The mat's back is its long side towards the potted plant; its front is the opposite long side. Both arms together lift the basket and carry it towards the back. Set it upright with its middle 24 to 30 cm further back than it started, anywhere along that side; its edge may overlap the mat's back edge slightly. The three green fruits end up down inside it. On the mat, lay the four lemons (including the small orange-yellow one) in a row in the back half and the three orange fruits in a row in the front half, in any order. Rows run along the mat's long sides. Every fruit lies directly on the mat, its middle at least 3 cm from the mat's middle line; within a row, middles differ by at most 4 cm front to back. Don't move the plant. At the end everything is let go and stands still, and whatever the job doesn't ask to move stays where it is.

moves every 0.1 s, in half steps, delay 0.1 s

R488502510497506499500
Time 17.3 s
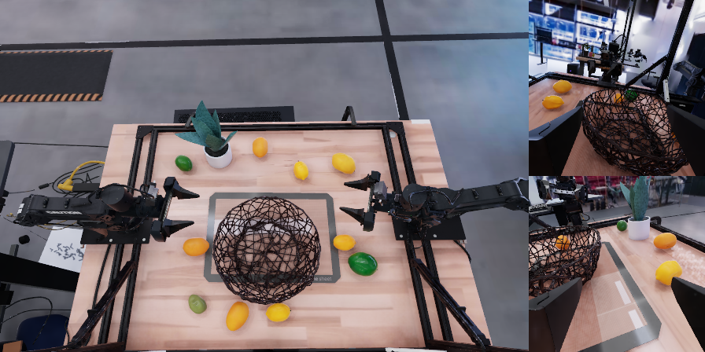C565 R556722333406523525529512595080 L452705317600498496496479402080

R479504519496510495500
R453506542487520492500
R433510559479530486500
R416512573469536483500
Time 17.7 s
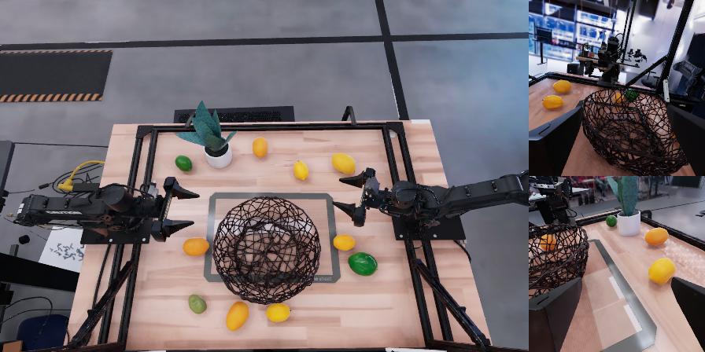C565 R550724339411531533539515591080 L452705317600498496496479402080

R412518579464538478500
R410516579459538477500
R412516574457538478500
R415518576457540476500
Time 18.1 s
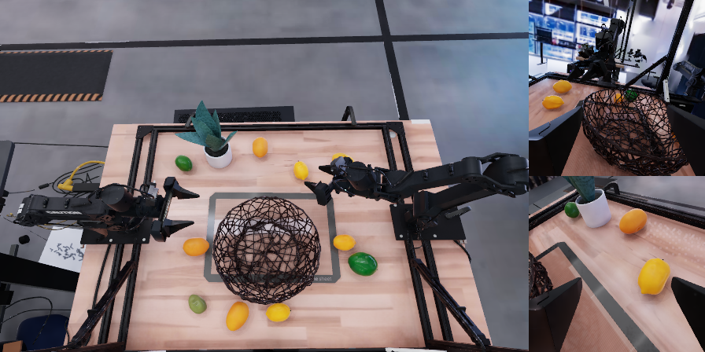C565 R535727353426551544562526574080 L452705317600498496496479402080

R415518576457540478500
R413518576460540479500
R411518577462540479500
R415516576467536483500
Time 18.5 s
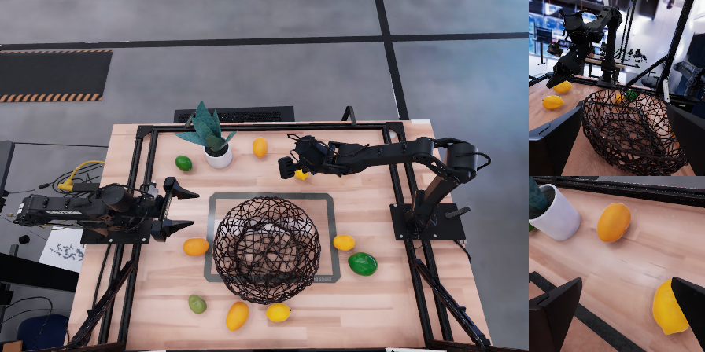C565 R515731369451576543586532541080 L452705317600498496496479402080

R419514570472532486500
R442510550482522491500
R464506531492512494500
R483504514
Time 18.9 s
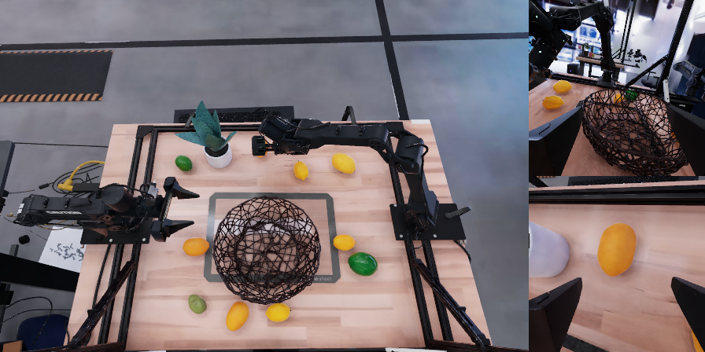C565 R502734381466586539594529518080 L452705317600498496496479402080

R495504504
hold
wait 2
R496510501504504499492
R490516501510508497492
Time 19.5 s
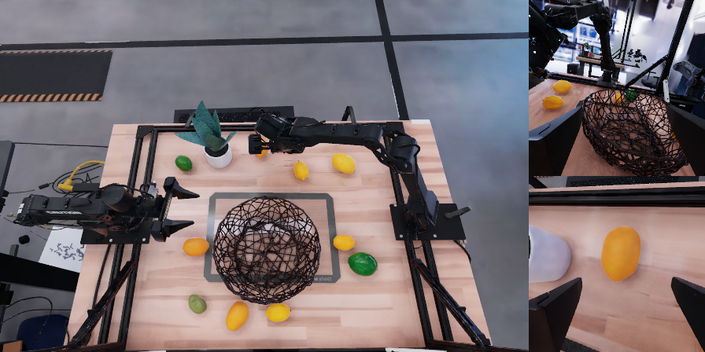C565 R500734382467586538594528517080 L452705317600498496496479402080

R480524502523516495495
R474528504537522492500
R475536512548530493500
R478536522554534497500
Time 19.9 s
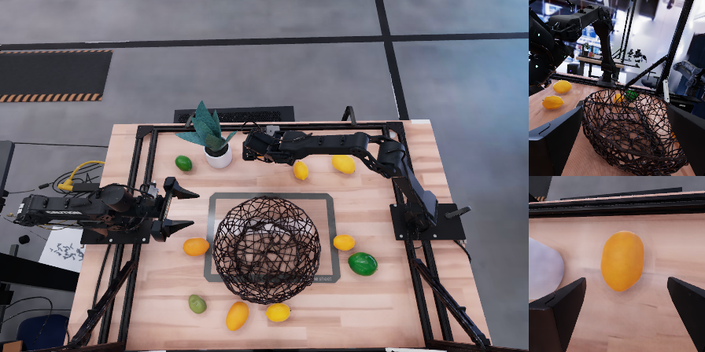C565 R496740383477578558597521511072 L452705317600498496496479402080

R484538535538530500500
R486538540523522501500
R491528538509512501500
R497520528504506499500
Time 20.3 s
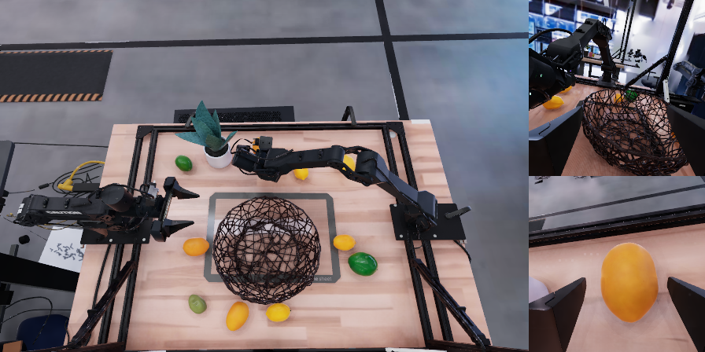C565 R493747389488562577598519499072 L452705317600498496496479402080

R497512518
R497506509500502500500
R497504505500502500460
R499502503500502500460
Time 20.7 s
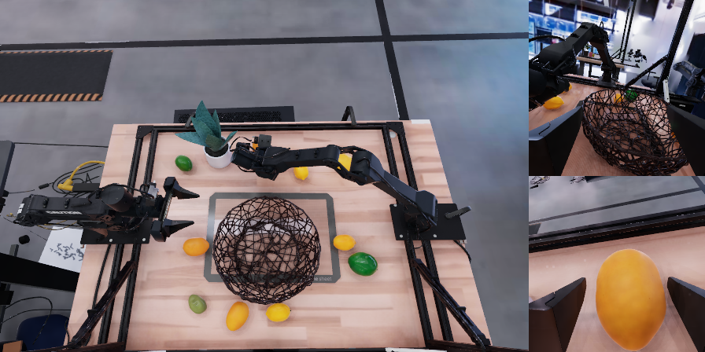C565 R493750393492561579598518497066 L452705317600498496496479402080

R501500502500500500460
R500500500498500501460
R500502500500500500460
R499500498500500500460
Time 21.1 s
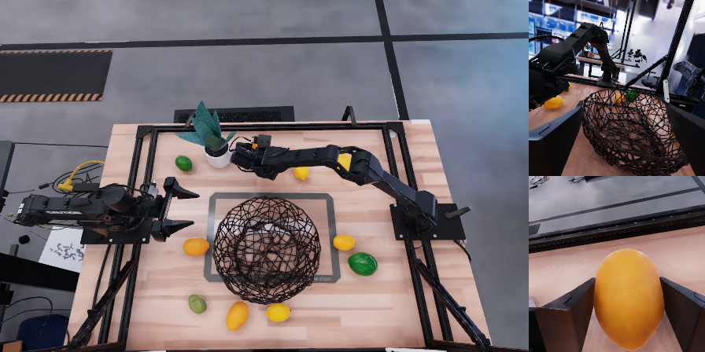C565 R493750393492561579598518496053 L452705317600498496496479402080

hold
hold
hold
R501490491500498500490
R501478485
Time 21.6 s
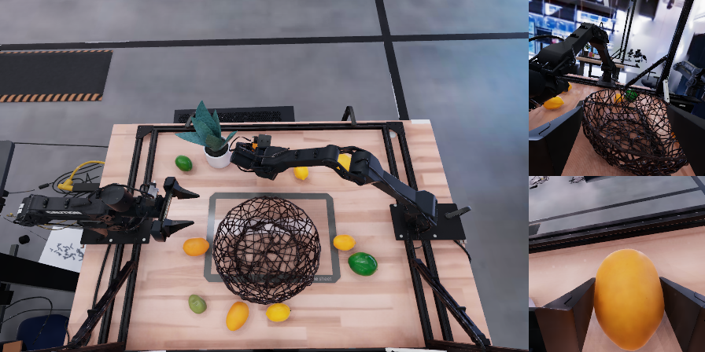C565 R493750393492561579598518496053 L452705317600498496496479402080

R516458465495488497490 L513504506497498503483
R530446448492480494490 L525508511494496506483
R558456433486466490490 L552516525483490514490
R581470426482458485490 L572526534475486521500
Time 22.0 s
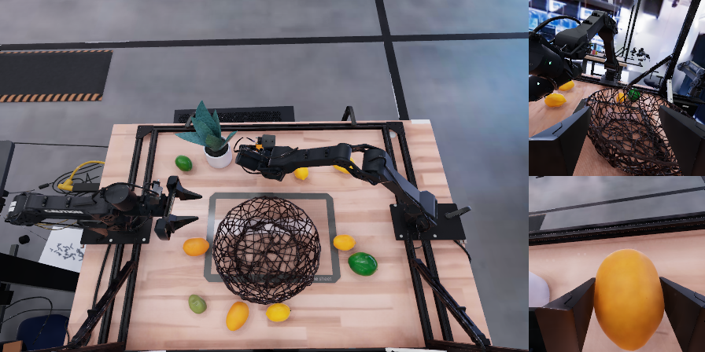C565 R497742385486565575599516505053 L455706319600502499499476403064

R591478425479452481490 L587528543463482529500
R589478425477448482490 L592532546456482533500
R586480428479444486490 L592530546450482535500
R585484431479442488490 L587532541448482535500
